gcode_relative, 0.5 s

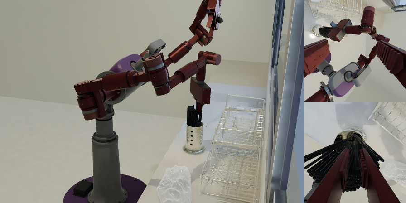R 567 -5 232, -3 8 -100, 60 -79 -8, 14. L 561 170 622, 1 -77 -64, 0 -64 77, 71. Base. Camera 988 -1718 923, -35 87 -34, 93 37 0

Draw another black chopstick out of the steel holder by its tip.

T1 G91 G1 X2.7 Y-5.7 Z20.2 A-0.7 B0.1 C-0.6 S12.4
T2 G91 G1 X0.0 Y0.0 Z0.0 A0.0 B0.0 C0.0 S71.7
